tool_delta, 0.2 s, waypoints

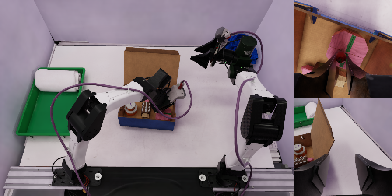R 204 673 631, -91 0 42, 42 -1 91, 49. L 69 879 473, 52 85 12, 22 0 -98, 17. Camera 943, 0 85 52, 100 0 0

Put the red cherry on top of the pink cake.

R500500500500500500501 L498502504498500501483
